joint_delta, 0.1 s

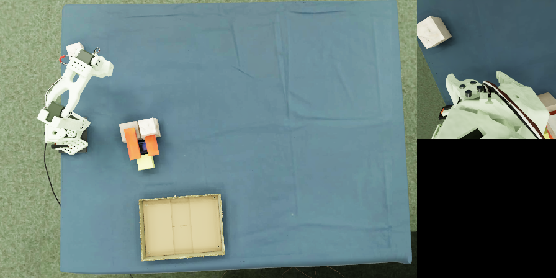R joints -61 -7 8 88 111, 81 160 86, 0 1 -100, 98 -19 0, 62. Camera 343 -103 1113, 3 8 -100, 100 -2 2

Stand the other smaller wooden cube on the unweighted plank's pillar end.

R431563442490507501
